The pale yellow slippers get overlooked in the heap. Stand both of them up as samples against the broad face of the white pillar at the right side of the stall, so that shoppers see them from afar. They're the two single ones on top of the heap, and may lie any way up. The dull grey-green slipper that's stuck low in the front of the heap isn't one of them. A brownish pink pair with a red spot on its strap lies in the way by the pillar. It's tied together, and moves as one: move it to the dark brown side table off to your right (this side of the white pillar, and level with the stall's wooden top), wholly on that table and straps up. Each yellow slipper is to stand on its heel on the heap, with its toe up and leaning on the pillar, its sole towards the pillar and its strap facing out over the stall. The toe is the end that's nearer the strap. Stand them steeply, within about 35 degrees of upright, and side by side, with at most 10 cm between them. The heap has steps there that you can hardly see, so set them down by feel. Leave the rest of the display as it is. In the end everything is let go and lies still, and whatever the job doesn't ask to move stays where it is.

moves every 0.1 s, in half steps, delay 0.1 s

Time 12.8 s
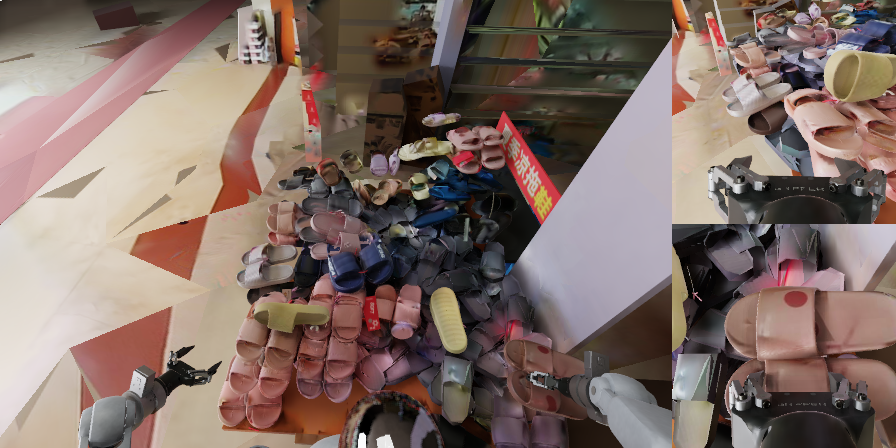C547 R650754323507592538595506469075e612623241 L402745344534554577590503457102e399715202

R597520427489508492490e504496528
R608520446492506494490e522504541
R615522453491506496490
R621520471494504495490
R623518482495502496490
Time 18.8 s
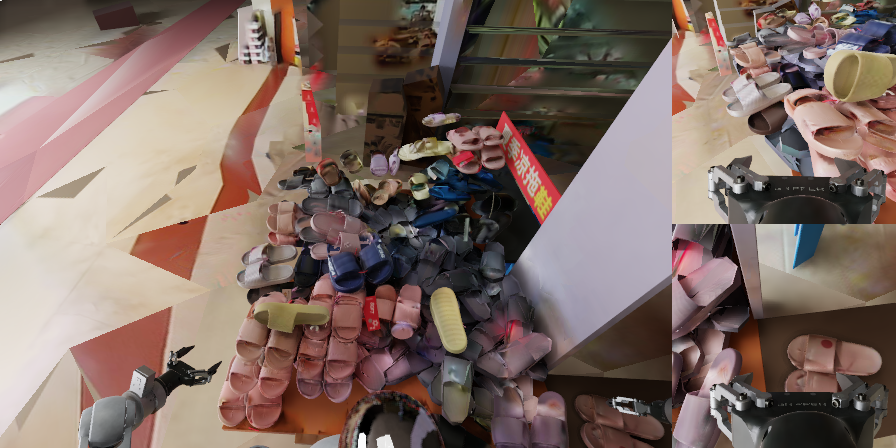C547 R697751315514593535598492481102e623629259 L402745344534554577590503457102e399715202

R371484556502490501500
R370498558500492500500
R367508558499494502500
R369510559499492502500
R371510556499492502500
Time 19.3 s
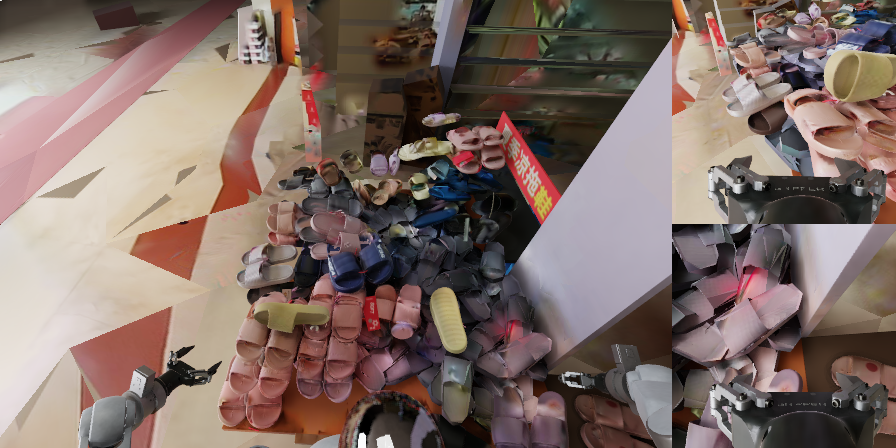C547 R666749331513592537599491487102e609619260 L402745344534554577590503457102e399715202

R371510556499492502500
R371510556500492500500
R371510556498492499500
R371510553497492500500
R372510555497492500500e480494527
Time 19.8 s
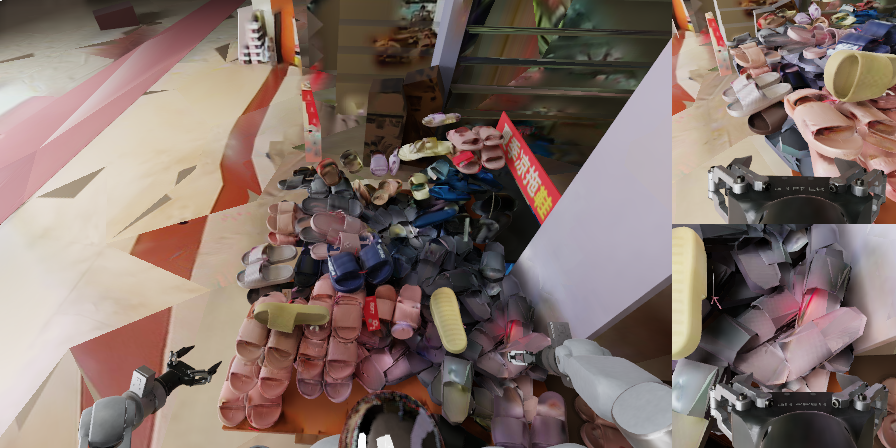C547 R635751346512592538599491491102e601615265 L402745344534554577590503457102e399715202

R372510555498492499500e486498529
R371508556500490500500
R380510550500492500500
R391508549498492499500
R411506539498492499500e517512530
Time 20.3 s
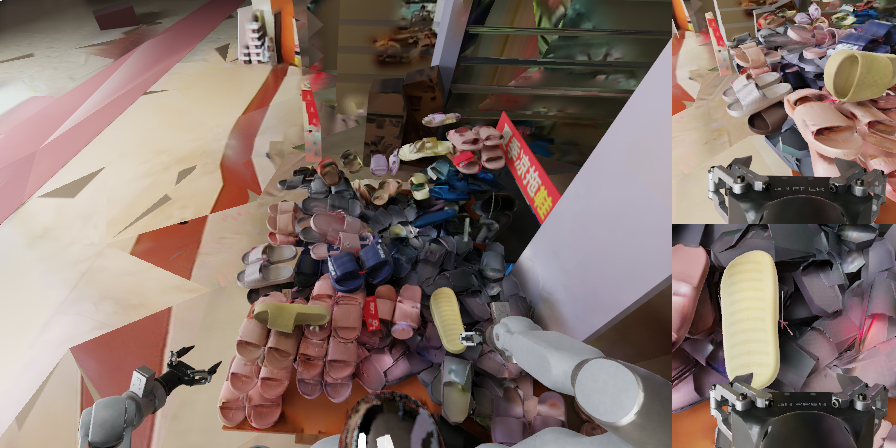C547 R605753360510592538599491495102e596614274 L402745344534554577590503457102e399715202

R431504533e540518520
R448504523
R466502515
R487500508e518508503
R495500504e521508498
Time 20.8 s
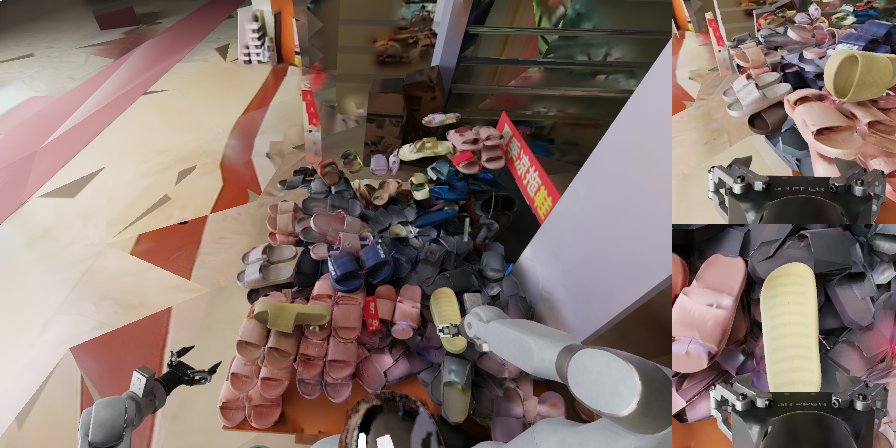C547 R594753365510592538599490497102e598616279 L402745344534554577590503457102e399715202

hold
hold
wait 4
R502516517498496496500
R504530535496492495500
R505540541496494495500e521530563
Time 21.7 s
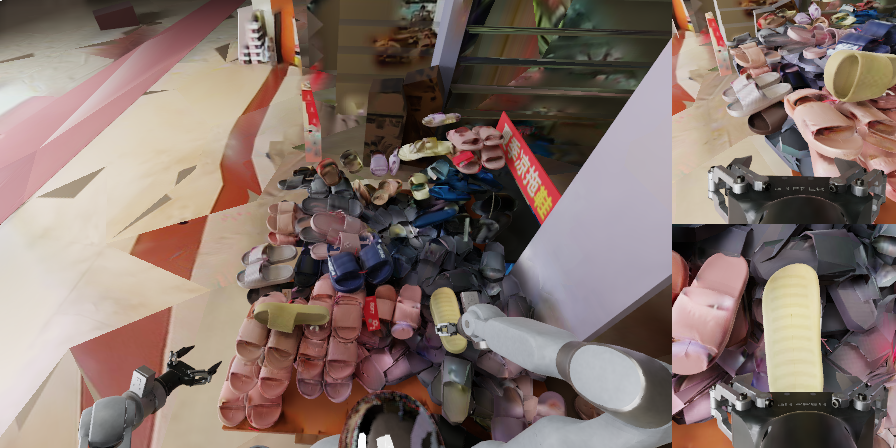C547 R594755368511592538599489499102e600618282 L402745344534554577590503457102e399715202

R503540542498494493500e526534562
R500538530
R500530523
R504528515
R504530515e531530525
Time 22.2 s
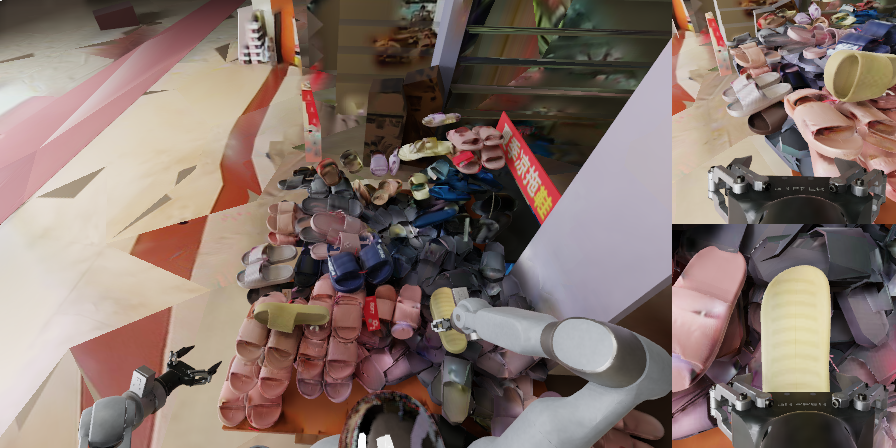C547 R595765376513592537599485503102e604625295 L402745344534554577590503457102e399715202

R504528511e537532520
R500524510
R500512507500500500460
R500504503500500500460
R499500502500500500460
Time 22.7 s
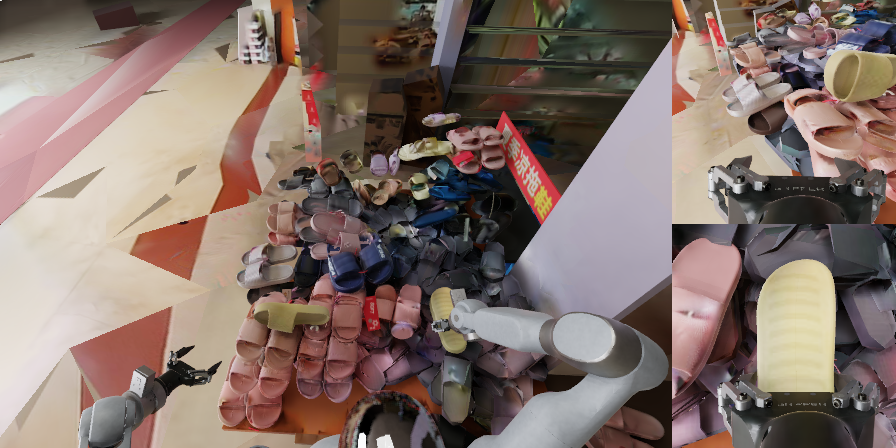C547 R596770378513592536599485503085e608629299 L402745344534554577590503457102e399715202

R500500500500500500460
R500500500500500500460
R500500500500500500460
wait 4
R497476498 L523490500496502492500
R496452495 L546480499494506485500
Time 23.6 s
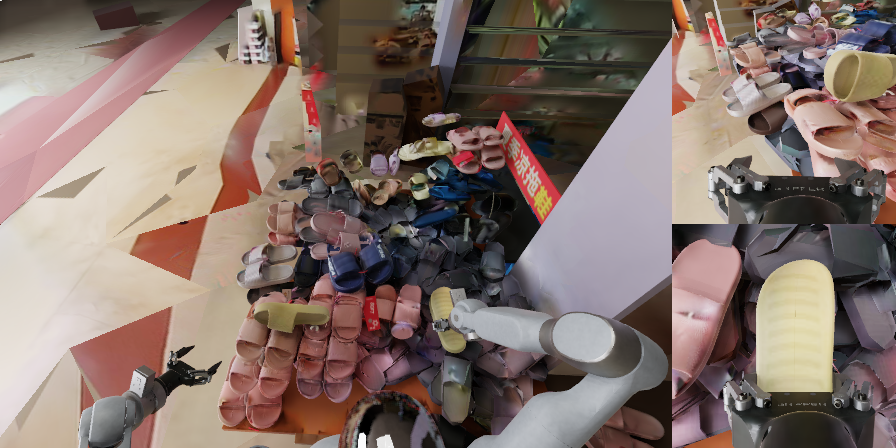C547 R596769377513593535599485503083e610629296 L403745344536554576590500457102e398713203

R490428500505498514490e538486426 L579464501488510479500e471456516
R484422498508498526490e563498405 L602454501484512471500e463418520
R478432499515498541490 L617456500483516470500
R473446500517496548490 L623458499481514468500
R474454495515498551490 L627460500481514468500e465414541
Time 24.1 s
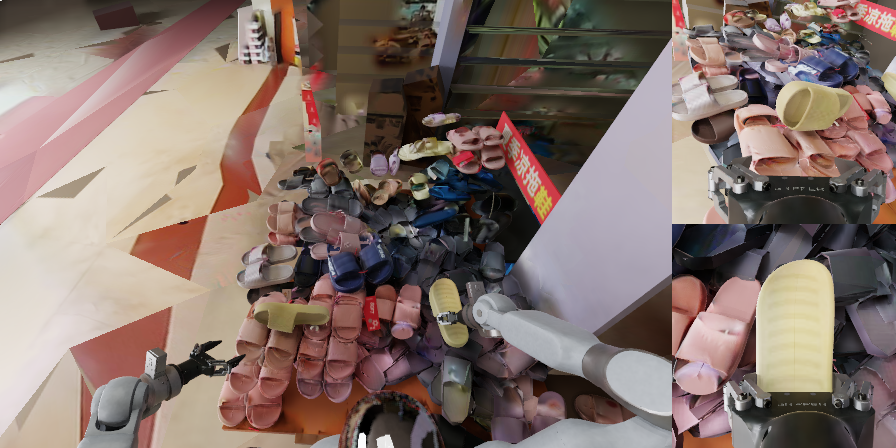C547 R591752376487589543599512507083e622631277 L430733345558550564581469450102e390700210

R472450497515498551490e567550423 L630466499483514470500
R474448501516498552490e555550433 L632470501484514471500
R479450502516498552490 L634472500484514471500
R479452502515498551490 L636476501486512472500
R476452502515498551490e541558465 L636480501487512473500
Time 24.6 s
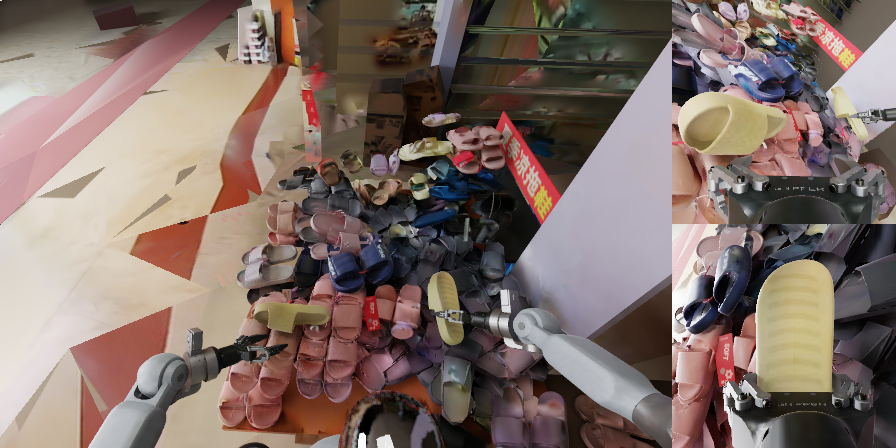C547 R582740375447567552582555515083e639646261 L465724347577538551562441449102e380690226

R474450501516498552490e533554475 L638486503486512475500e458536596
R478454499516498549490 L638490503488512476500e460540610
R477454498515498551490 L639488504491510476500
R476452499515498551490 L638494505490508477500
R476454499515496551490 L638498503490510477500
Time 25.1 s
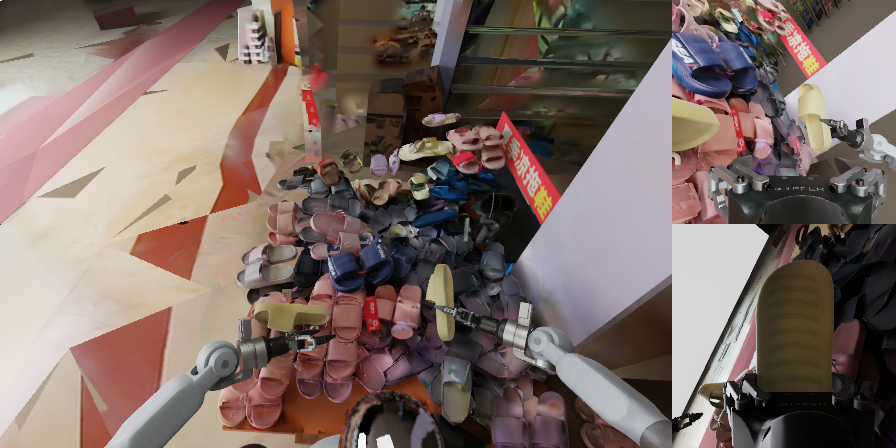C547 R576728374423532556552582525083e648662255 L497720350587524542544425451102e373695252

R474452498516496552490 L638500503490510477500
R476452499516498552490e526606502 L635502506490508480500
R474452498515496551490e521636496 L633500509490508480500
R476456499513496547490 L623500509490508480500e561484670
R478456499513498547490 L613504512490506483500e575472658
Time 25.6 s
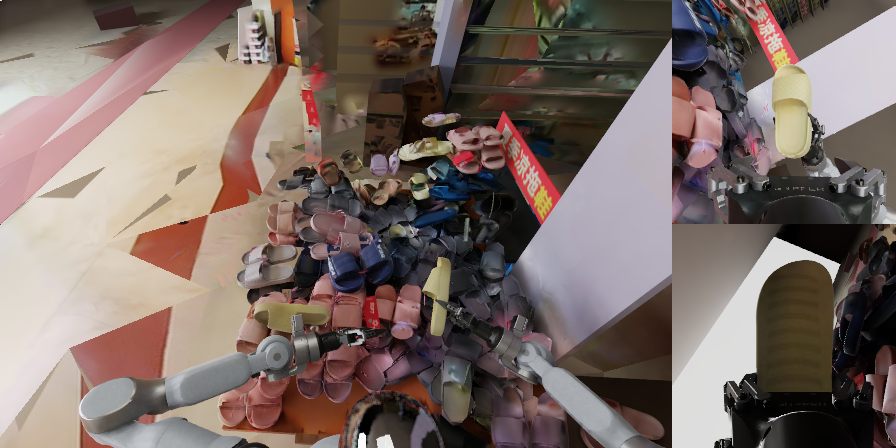C547 R568715372417483553506592539083e654693254 L536718351594506533521412457102e379698297

R486462499511498536490 L590506512494504488500
R488470499509498524490 L574502510494504488500
R496480502506500512490 L548502509496502492500e547486560
R497492500 L530500507e535476541
R500494500 L511502506
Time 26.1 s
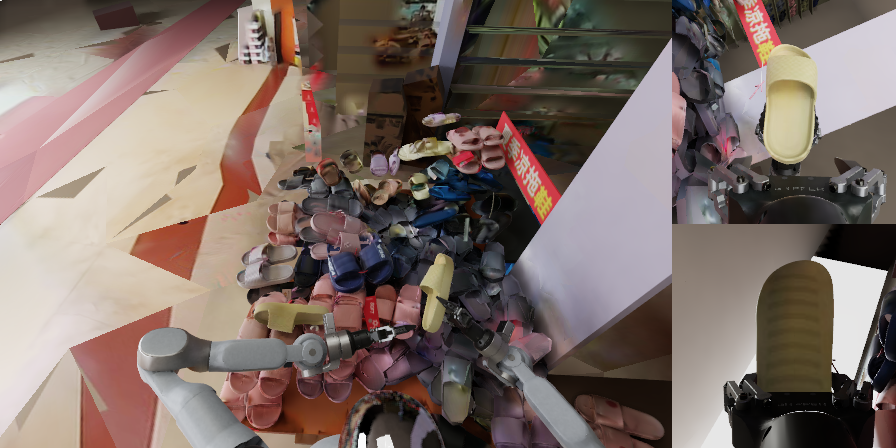C547 R566710372421465551489589544083e652717252 L553719353595500530512409460102e392695321

Re502492504 L503502502
Re502492504
hold
hold
hold
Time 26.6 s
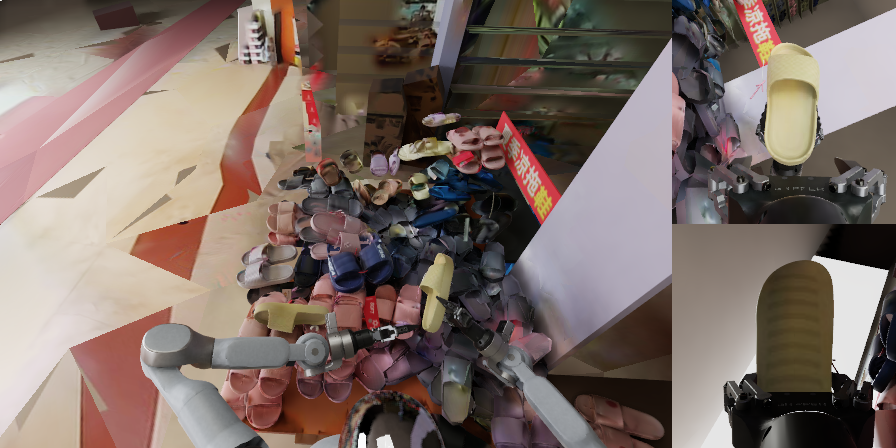C547 R566710372421465551489589544083e653717252 L554719354595500530513409460102e394694323

hold
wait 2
L518496513
L538492526499498504500
L543490532501498506500
L541490528502498504500
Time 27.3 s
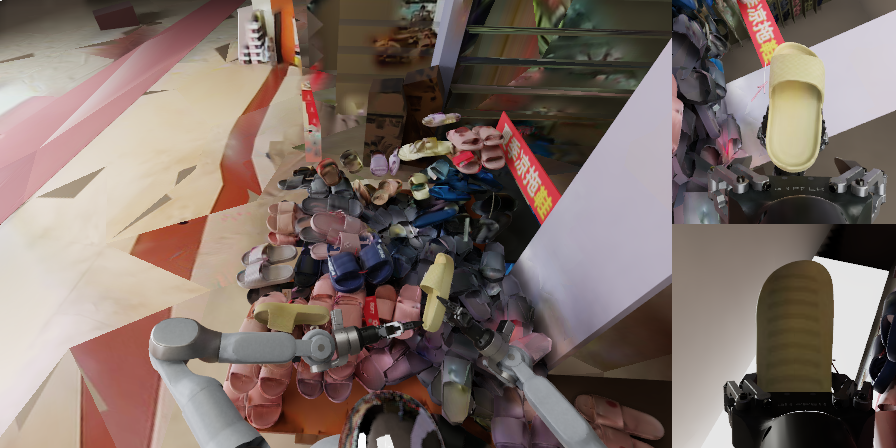C547 R566710372421465551489589544083e653716252 L559718356595502531514409461102e398693327

L535498523
L531496515e531488525
L529498514e530492523
L529500511
L526500509
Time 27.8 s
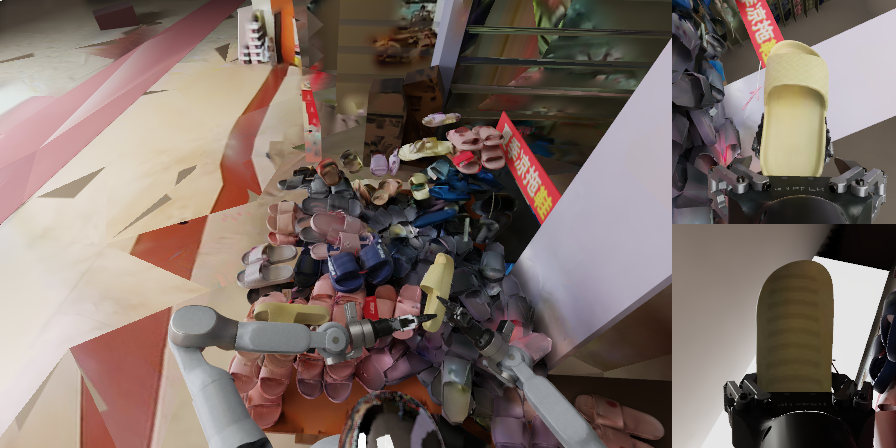C547 R566710372421465551489589544083e653716252 L568717361595503531516410460102e407691334

L523502510
L512500507499500502460
L502500504499500502460
L499498502502500501460
L500498500500500500460
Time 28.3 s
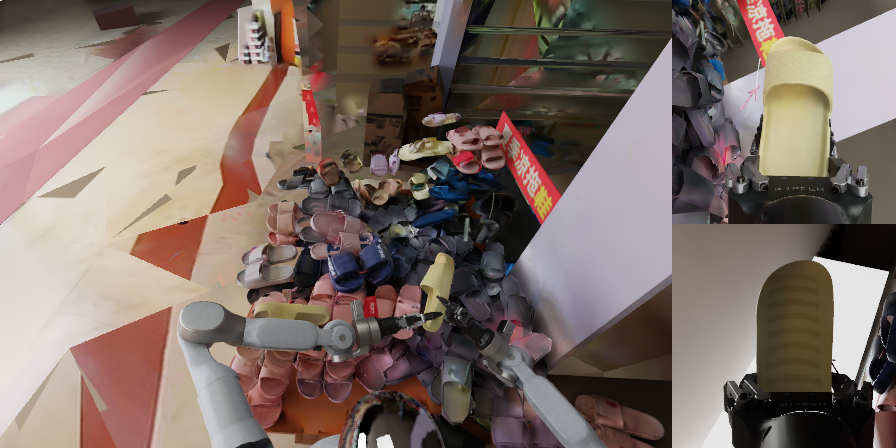C547 R566710372422465551489589544083e653716252 L571718362595504531516410461078e410691337

L500498500500500500460
L500500500500500500460
L500500500500500500460
hold
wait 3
R498502499500500500520
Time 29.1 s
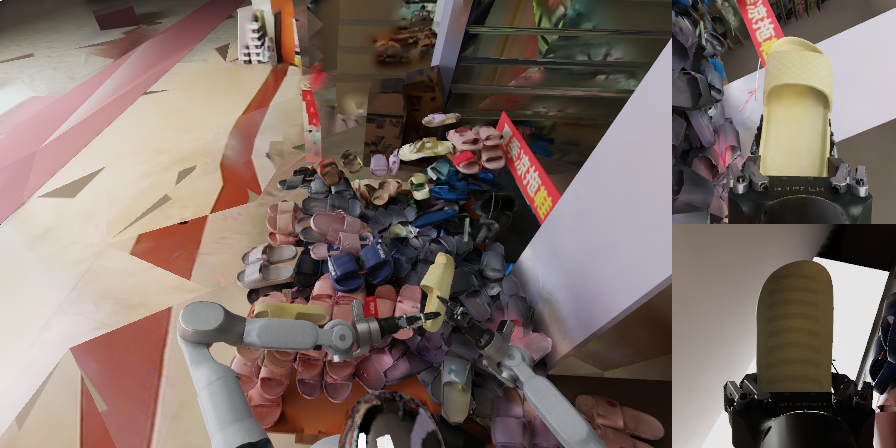C547 R566710372422465551489589544083e653716252 L571718362595504531517410460076e410691337

R498502499500500500520
R498500499500500500517
R502502501500500500505
hold
hold
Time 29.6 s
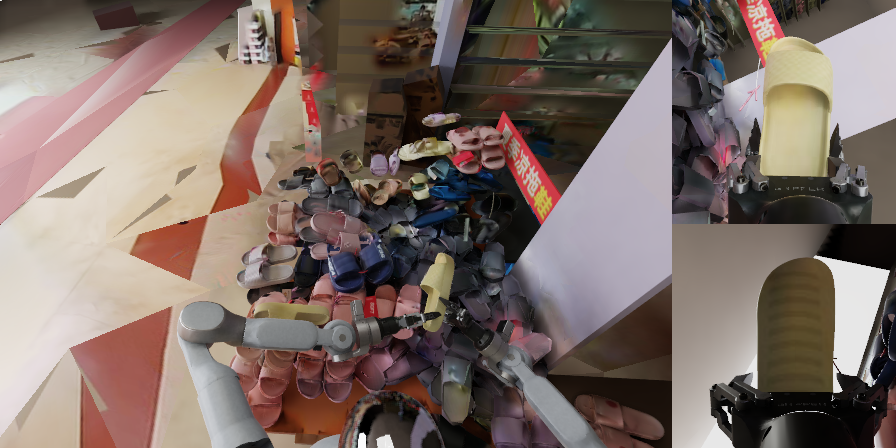C547 R566710372421465551488589544102e653715252 L571718362595504531517410461076e410691337

hold
R520508490
R537516477
R554530471
R562534464
R561524475498498479500
R552512487499496462500
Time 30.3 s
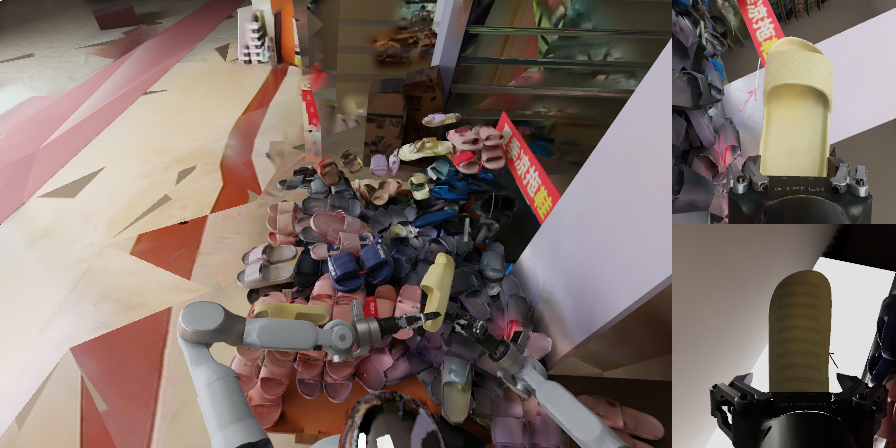C547 R579714364420466549490589545102e654692254 L571718362595504531517410461076e412690337

R546492499504494451500 L511510506506502509490
R545482503505494449500e469392502 L524518511510502520490
R544472508507494448500e469416485 L540526517514504528490
R544468508508494449500 L547534520517506535490e555466526
R541470508508494449500 L548536526520506540490e563466527
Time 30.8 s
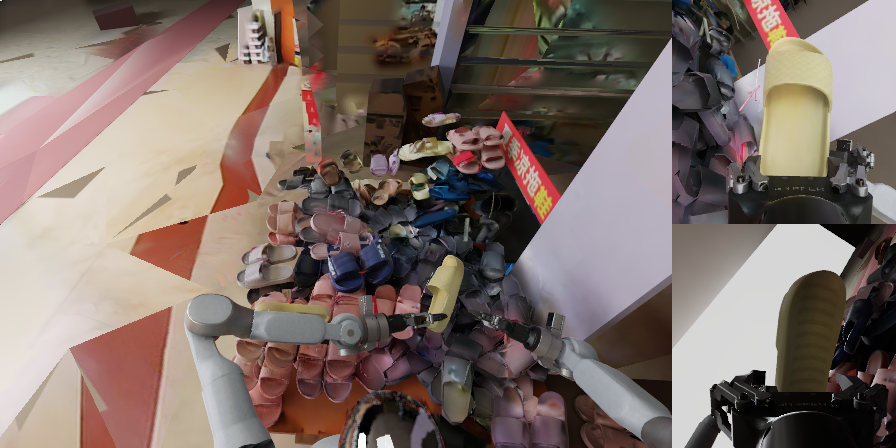C547 R589710364410499543523584549102e648661259 L577723364594517529530417453076e418685340

R541472508508494449500 L547526527521504538490
R536474509508492449500e468448489 L547522527520504537490
R532476511508492449500e468454489 L544524525520506537490
R530476513510494450500 L535522526519504534490e570470513
R529478514510494450500 L529516524517502530490e562484511
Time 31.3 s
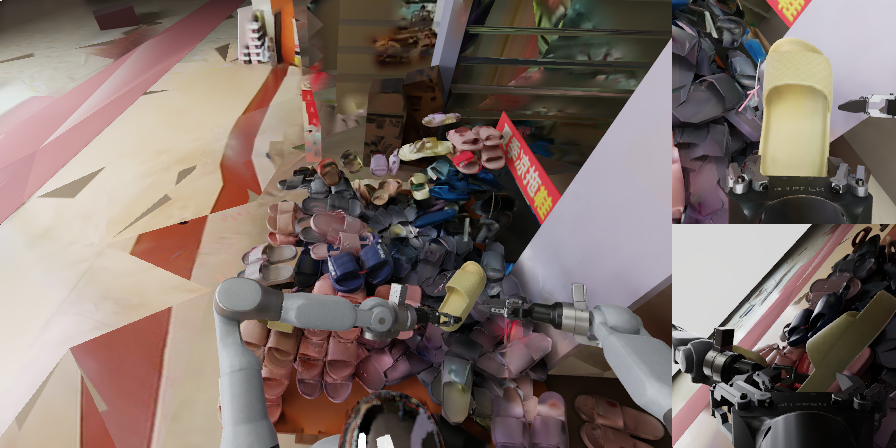C547 R599705365418542538557559558102e637643258 L589732370583547530555445437076e437673345

R525484513510492450500 L525508516512502521490
R522488514511492448500 L519502514509502514490
R521488516510492450500 L509500512505500506490
R519490514510492450500 L502500507e500522507
R519494514510492450500 Le494530508
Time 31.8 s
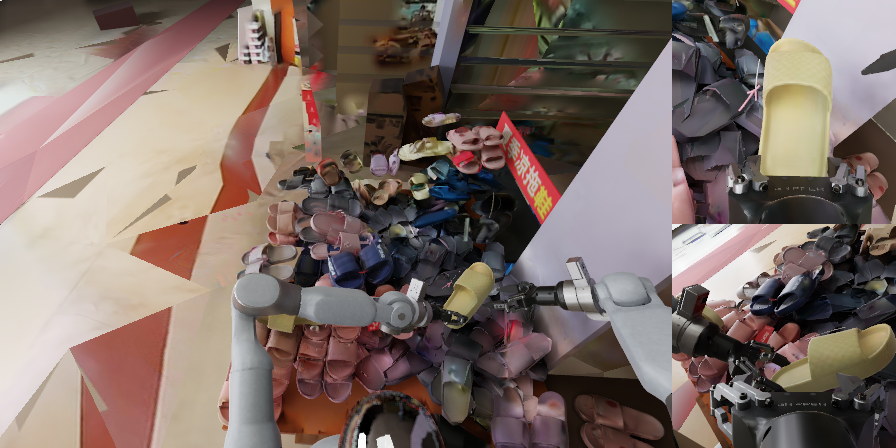C547 R606703369442572538572523566102e625630257 L593734372577555532559456432076e446670347

R516494512510490450500
R518496513511490451500e457470488
R518498513511490451500e461474486
R512498511509492457500 Le496520505
R510498510507492460500 Le496524505
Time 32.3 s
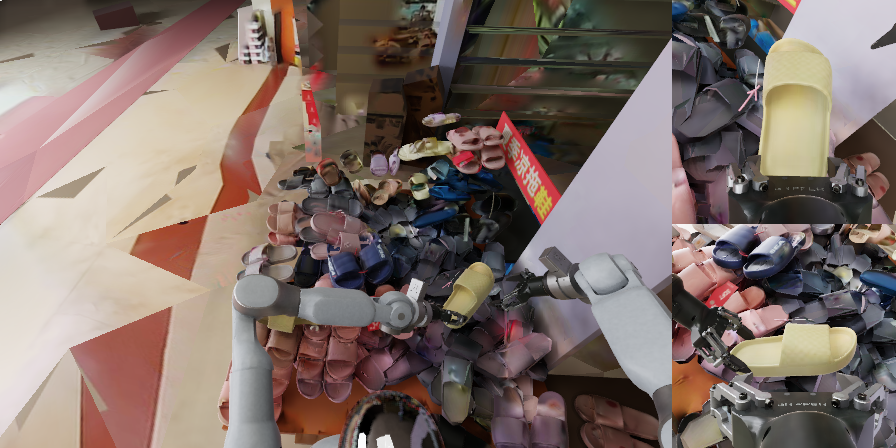C547 R612703372475587542568485572102e613621256 L593734372577554532559456432076e445673347

R510500507505494469500
R506500505504496478500
R502500501503496490500
Re504502495
hold
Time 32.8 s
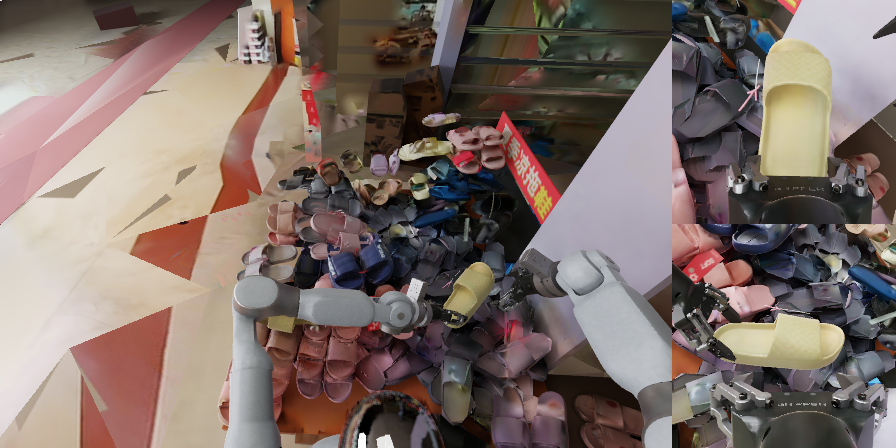C547 R614703373488589544562471573102e607618255 L593733372577554532559456433075e445675348

hold
hold
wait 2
R491514516498502499500
R481528533497504498500
R475538537495502496500
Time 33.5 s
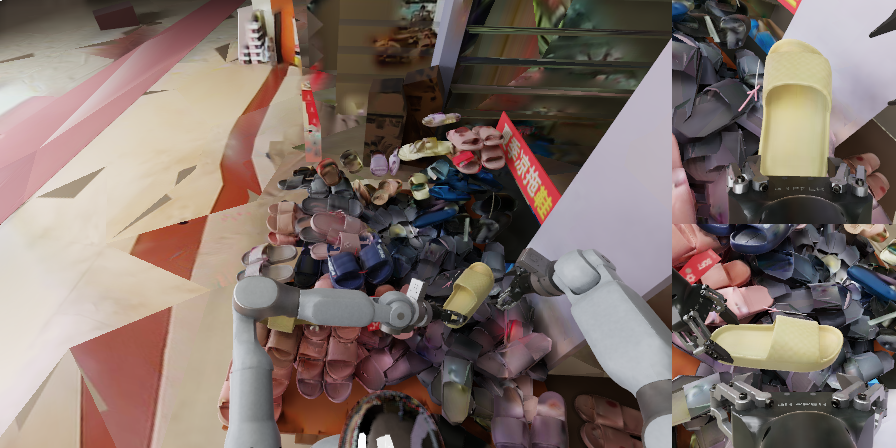C547 R612705375489589544562471573102e608618257 L593734372577554532559456433075e445676348

R477540535495500496500
R484536528
R490530520
R494528518
R494530515
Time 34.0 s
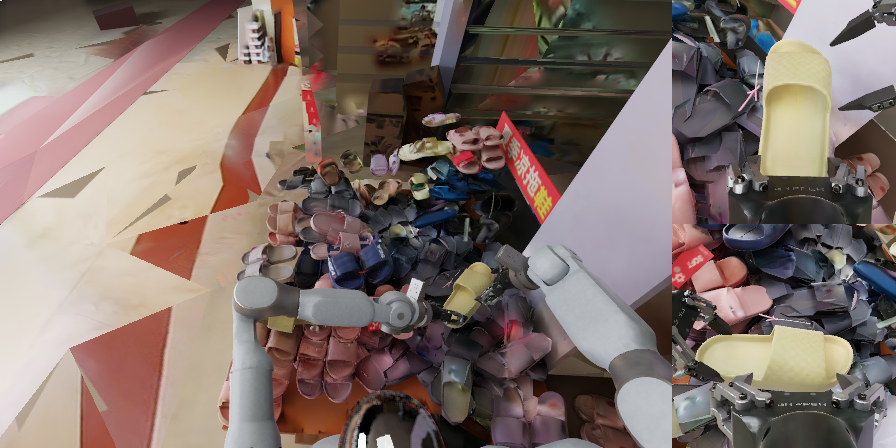C547 R608713383491590542562472573102e607618267 L593734372577554532559456433075e445676348

R496528512
R494526511
R495516506500500500460
R497506500500500500460
R497500500500500500460
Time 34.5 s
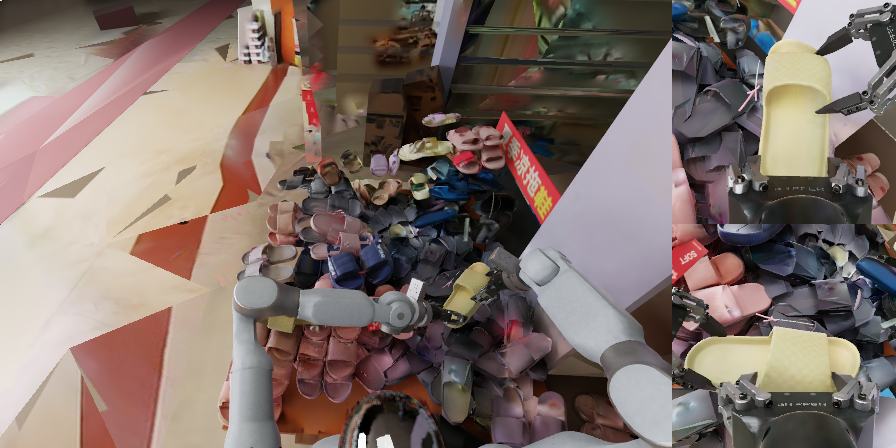C547 R608719385492590542562471573087e608619271 L593734372577555532559456433075e445676348

R496500499499500502460
R496500499499500502460
R496500499499500502460
R496502499
R496502499
R497502498
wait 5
L501500498500500500526
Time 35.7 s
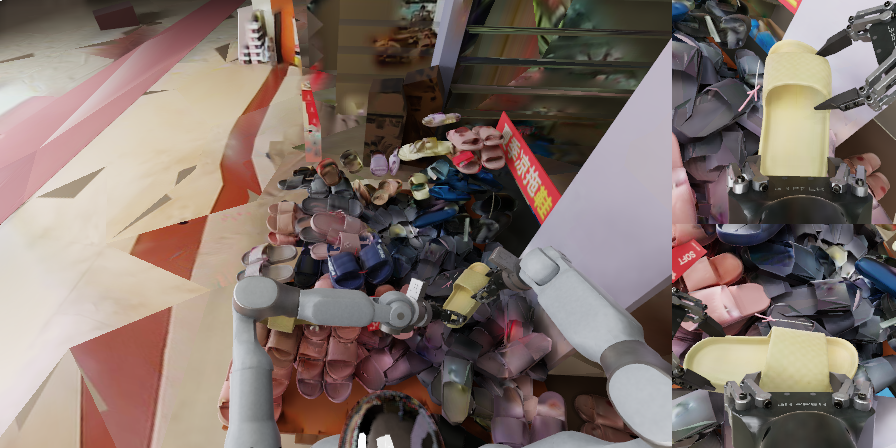C547 R608719386492590542563472573082e608619271 L593734372577555532559456433075e445676348

L501500498500500500526
L500500500500500500523
R506496505 L498502499499500502508
R506496505
R505496504
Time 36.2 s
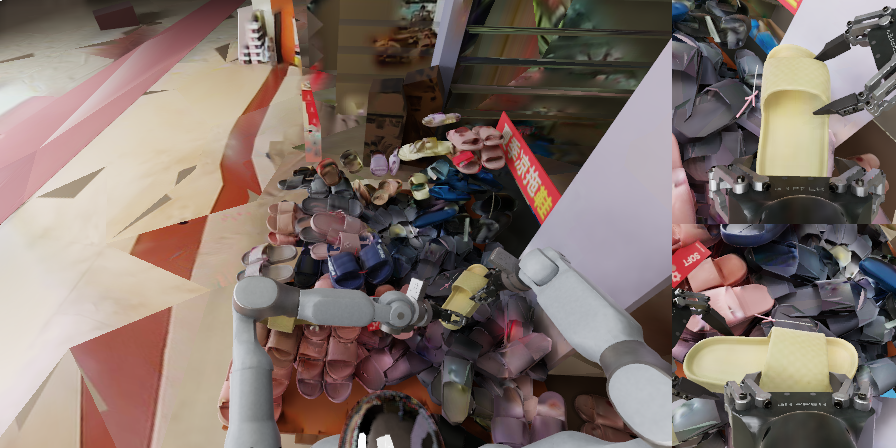C547 R607719385491590541563473573082e608619271 L593733372577554532559455433100e444676348

R503498502
hold
L483488492
L465476487
L448462479
L441460471
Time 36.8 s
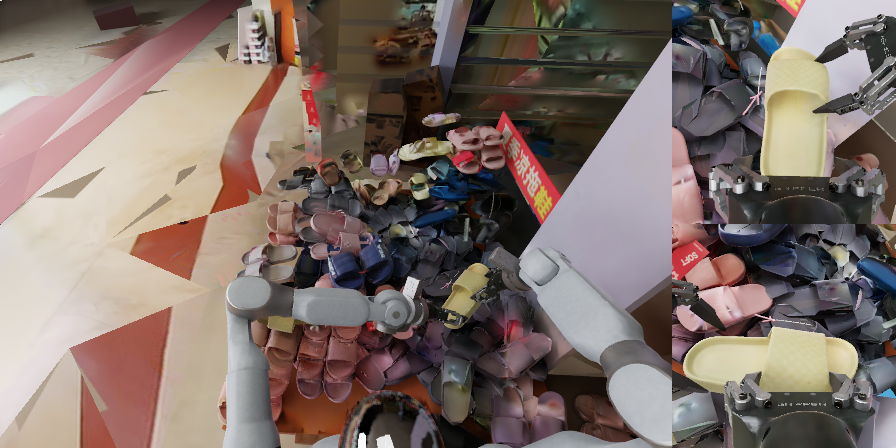C547 R608719385491590542563472573082e608619271 L588730371577555533560456433100e440674346

R522498511508504493490 L428470479504508505463e428496476
R542496521514510488490 L417484488507512510463e423498473
R567494527520516483490 L396500505511518518472
R585492536527520477490 L384512508515526524490
R596494539530520477490 L374518521514524525500
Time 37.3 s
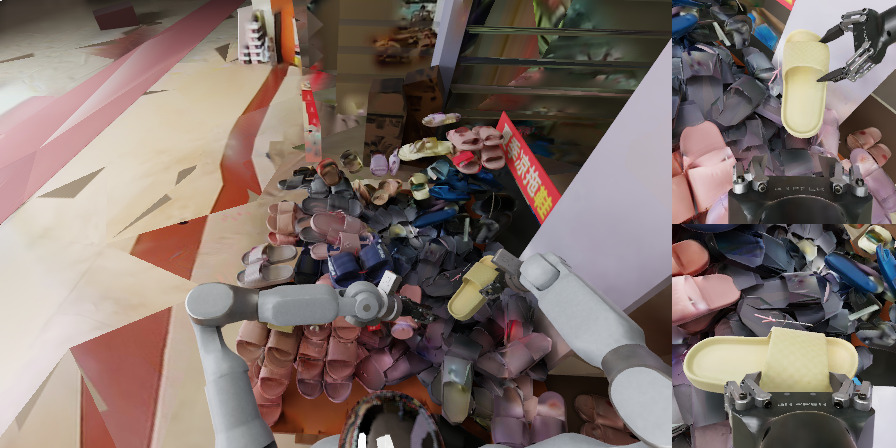C547 R619717392506584554564455562082e608619270 L566725369574561528555467424065e421670338

R597498537530522477490 L374518519513524527500e433466445
R599498538531522475490 L376514520513524527500e455408427
R596500539531522475490e534524525 L373514523513522527500
R597502540530522477490e540532537 L367512525510522530500
R597504540530522477490 L366508523508522533500e517390420
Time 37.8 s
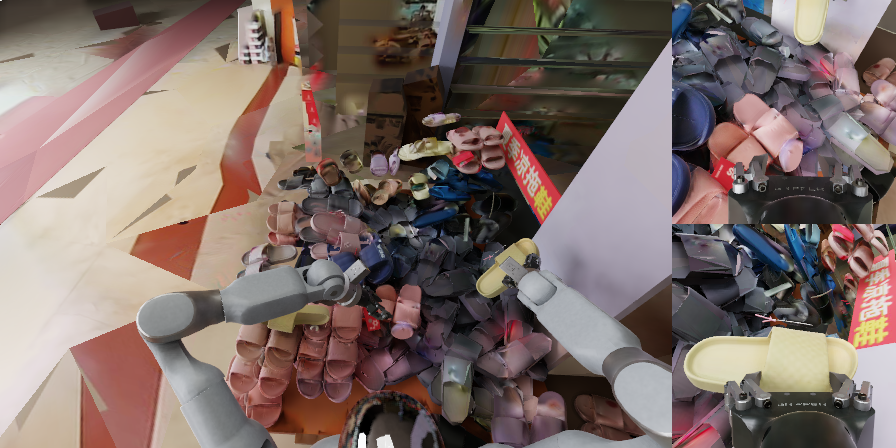C547 R649713405540555573557423527082e614624276 L530730373562577517537491408064e410651321

R581510548529520474490 L366500523504522535500e533404432
R565520553529520474490 L367498518500520537500
R544544548521514478490 L370490521497518540500
R533562539515510484490 L376484513492518541500e561442475
R537560520506506492490e529554549 L384476511489516542500e580438480
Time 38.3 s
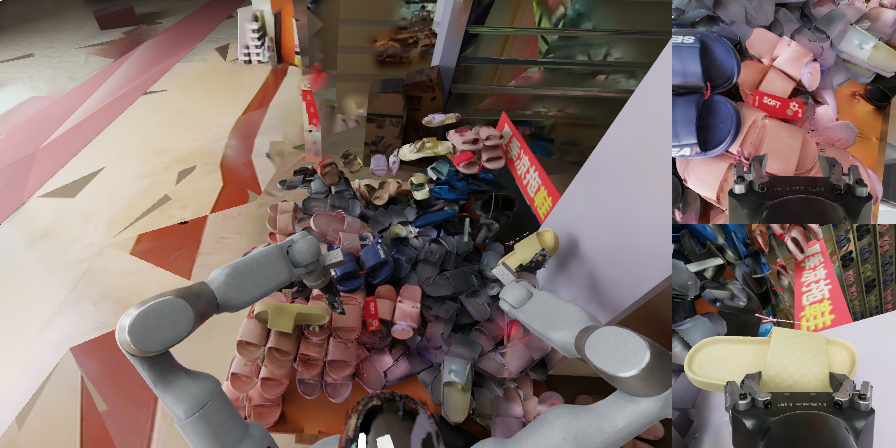C547 R665718418560525576540408499082e620634293 L496729376533594505517499402064e419632309

R542550504e531540515 L386474512489512542500
R540528497 L407476511490510537500
R527518497 L425478507489508532500e584468498
R514510498 L450484503492504521500e574474495
R507506498 L464488505496500515500
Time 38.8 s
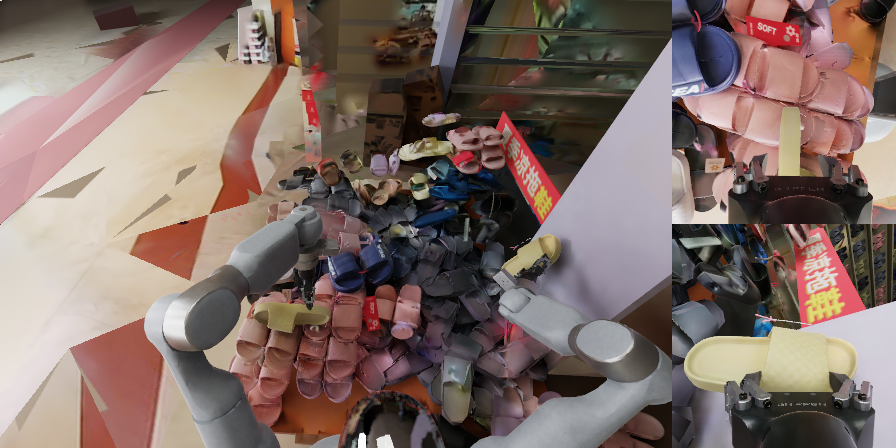C547 R672725419561525575539408498082e624642299 L476724377504600494509493401064e436622307

L480494503498500506500
L494498501
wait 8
R503502500
R506506499
R510510497501498498490
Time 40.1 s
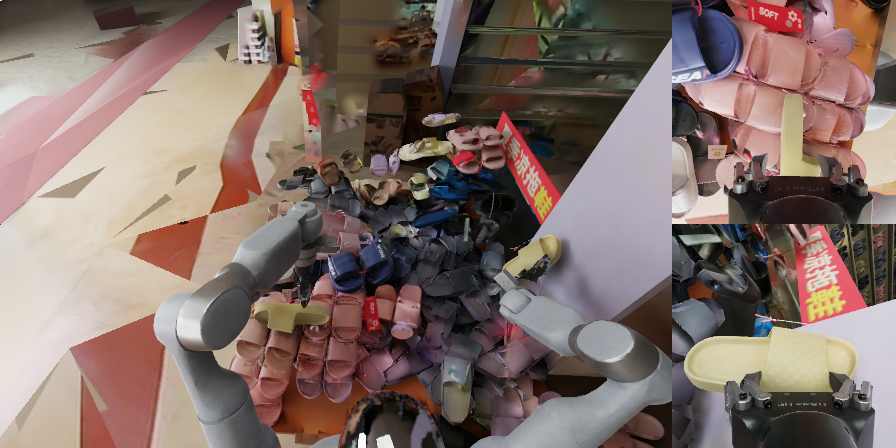C547 R673726419561525575539408498082e625642299 L472722377499600493509493401064e441621306

R511510496
R514510495
R511506498
R508508499501500498490
R510510497
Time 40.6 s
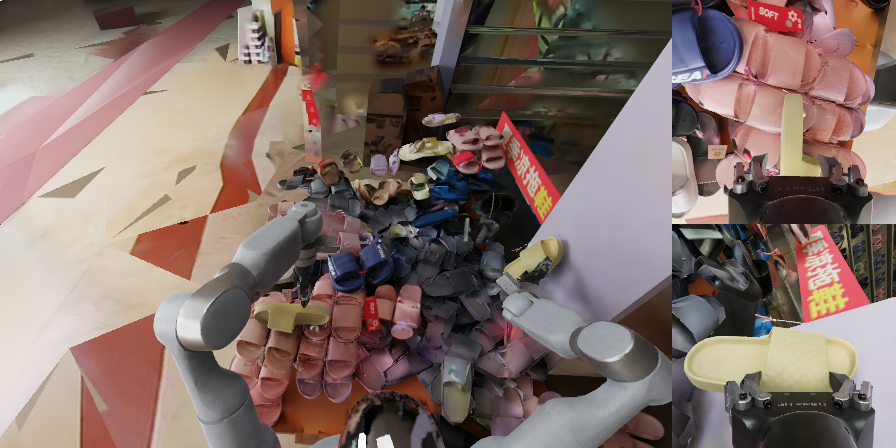C547 R675728418560524576539408498082e626644299 L472722377499600492509493401064e441621306

R510510497501500498490
R507508498
R504510498
R503510500
R502510501
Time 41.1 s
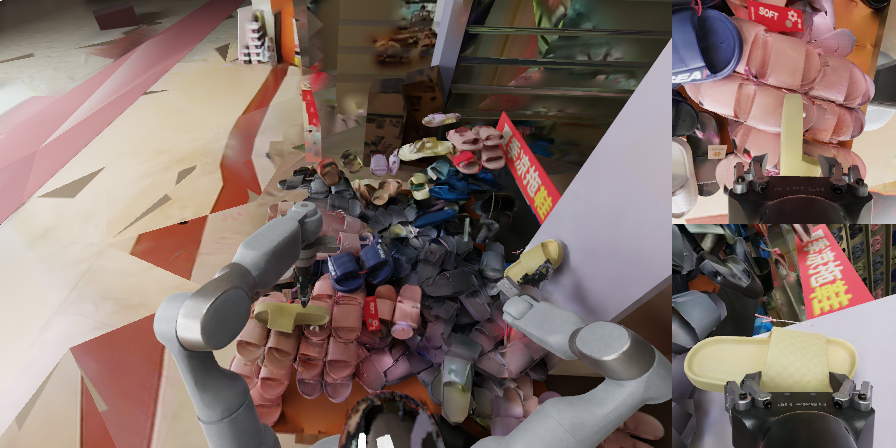C547 R676731418560523576538408498082e627646301 L472722377499600492509493401064e441621306

R500510500
R500510500
R500510500
R499510502
R500512500
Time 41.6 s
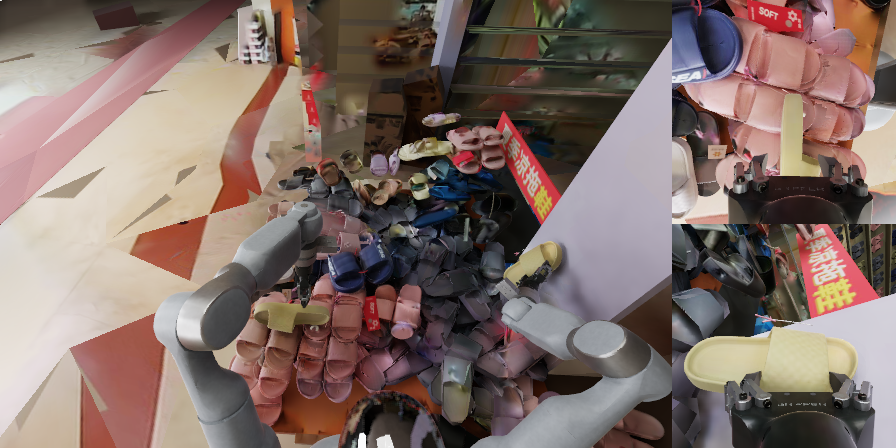C547 R677734418560522576538407497082e627647302 L472722377499600492509493401064e441621306

R500500500
R500500500
hold
hold
hold
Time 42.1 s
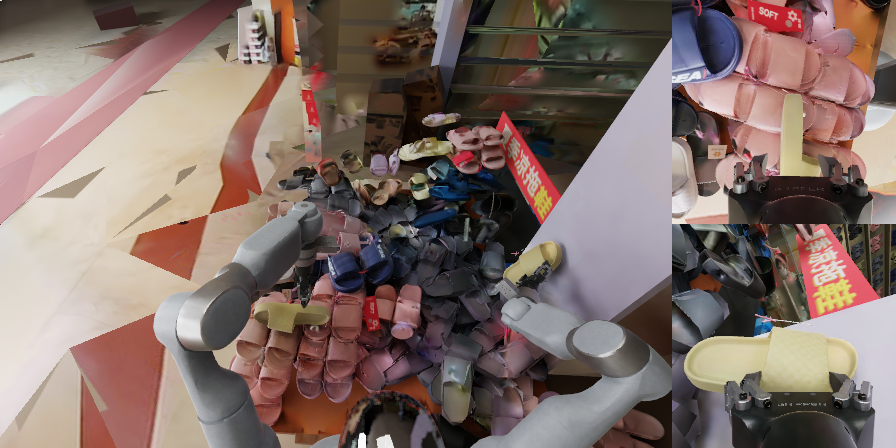C547 R677734419560522577538408497082e627648302 L472722377499600492509493401064e441621307

R501502498500500500514 L508520499
L516538499502502501500
L521548496
R500502500500500500496 L521546496502502501500e521500508
L514540495e521498506
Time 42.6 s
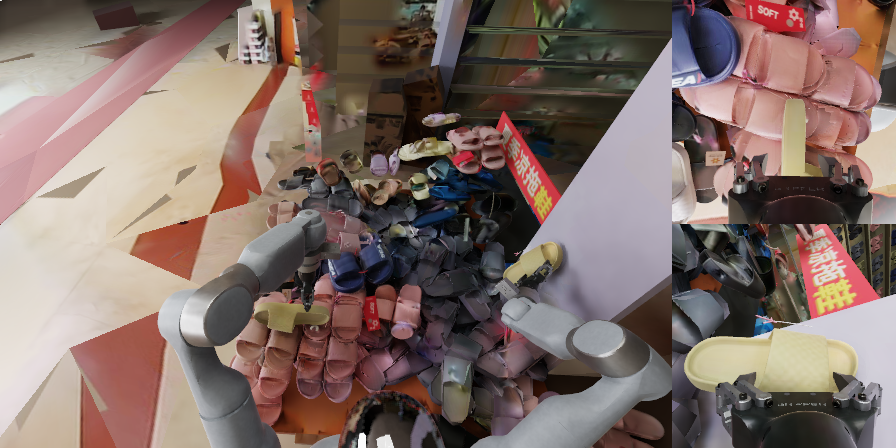C547 R677734418560522577538408497094e627648302 L475730377499600494508494401064e441622308

R500500500500500500504 L504532495
R500500500500500500513 L501530498
R500500500500500500512 L502530497
R500498500500500500506 L501530496
L501530496
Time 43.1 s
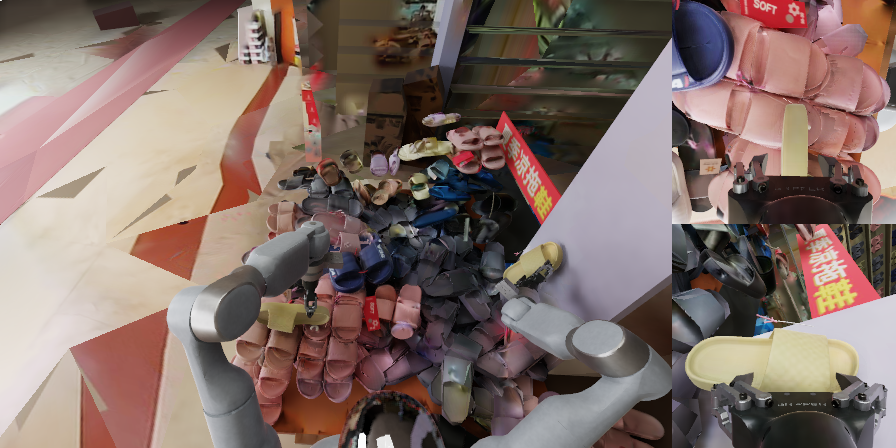C547 R677734418560523577538408497101e627648302 L476739376498600494508494400064e444623311

L502526497e509502504
L502522497e510500503
L498512499502500501460
L500506500500500500460
L502500501501500498460
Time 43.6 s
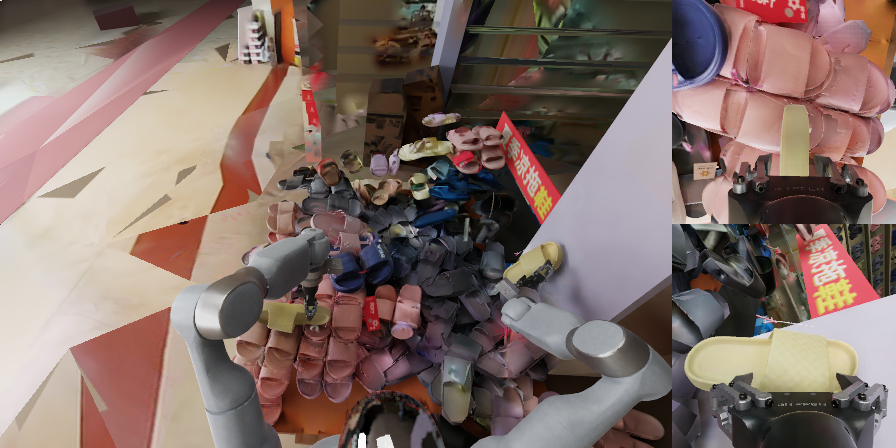C547 R677734419560522577538408497101e627648302 L476743376498600494508494400044e444624312

L500500503501500498465
L502500501500500500472
L502500501500500500473
L502500501500500500473
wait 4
R486496482 L502476501
R472492467 L502454501
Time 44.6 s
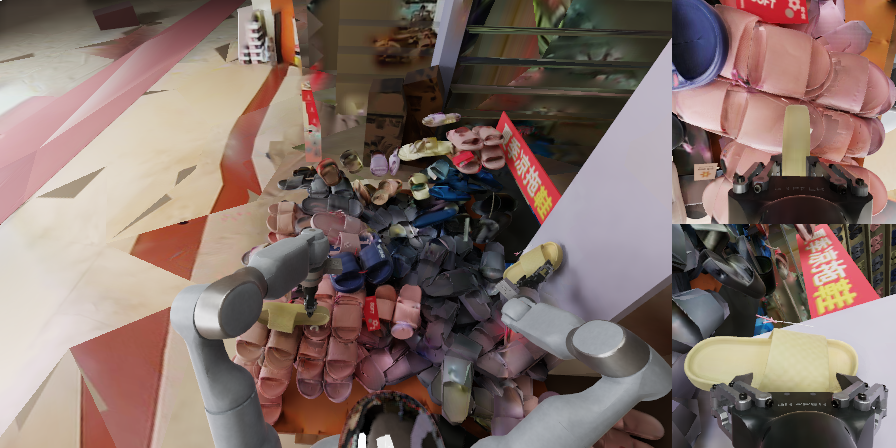C547 R676733417560522577538407497101e627646300 L476742375499600493508493401026e444623311

R459490452 L515434514502496494490
R453488440 L530428517504492488490
R437488438494488501500 L563428529506484475490
R424490441487478500500 L591432538505476464490
R411488442480468500500e490448410 L598436543505474459490
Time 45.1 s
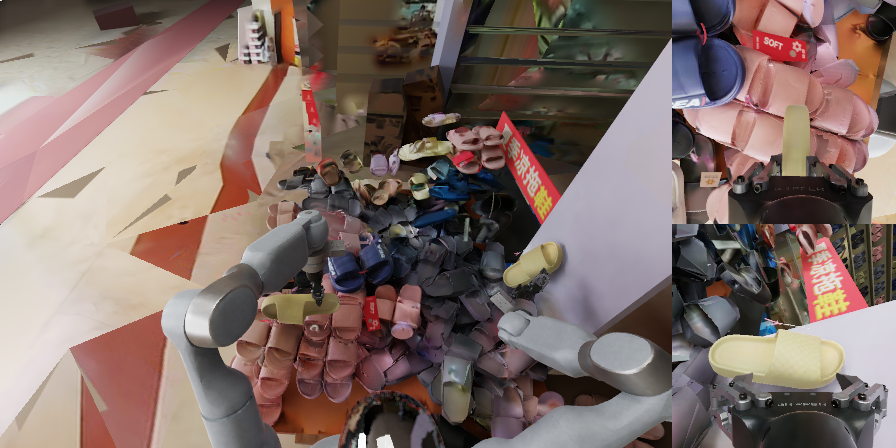C547 R664730405556524579537407502101e626639290 L487727379513599495516493402026e443621308

R397484441477460500500e478442399 L599438544505474459490
R401482436477462500500 L599438541505474459490e495500496
R401482436476460499500 L601440542505472459490e505494494
R401480436476458499500 L597450540505470464490
R403480436478460499500e452462407 L601458535502470464490
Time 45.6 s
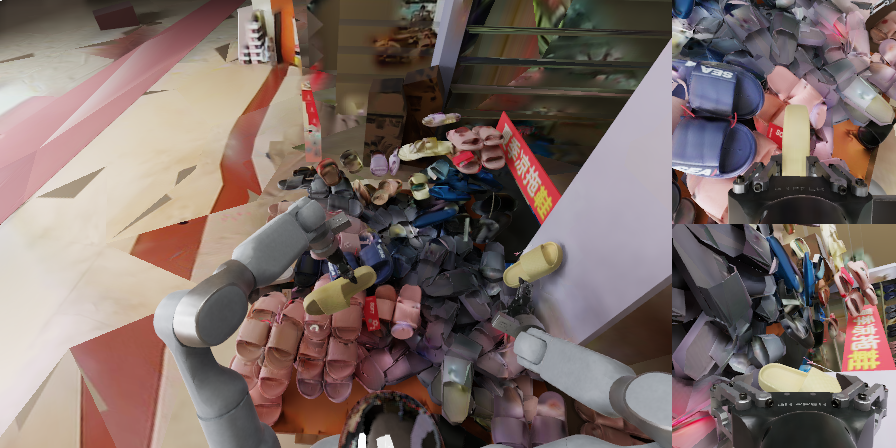C547 R635727388520546586529413540101e616624266 L517709391553584510540485410026e439623309

R405480440478460499500e458474412 L606474524499470464490
R404480441477460500500 L609488521498468466490e516498505
R418476446478462499500 L614502515497468468490e522500511
R428478449477460500500 L613516512494468471490
R451480459479466502500e494502461 L616532504491466471490
